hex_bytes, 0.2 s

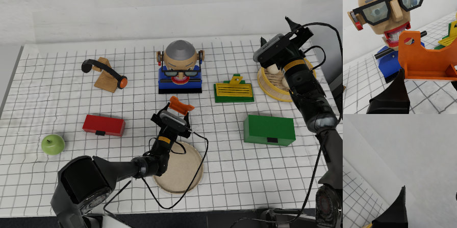R 287 493 498, -9 8 99, 60 -79 12, 76. L -1 730 367, 30 23 93, 87 33 -36, 70. Camera 857, -3 90 44, 100 3 0

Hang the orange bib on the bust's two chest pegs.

6BD83D8747EA6E887D4087818188B28717477235A5
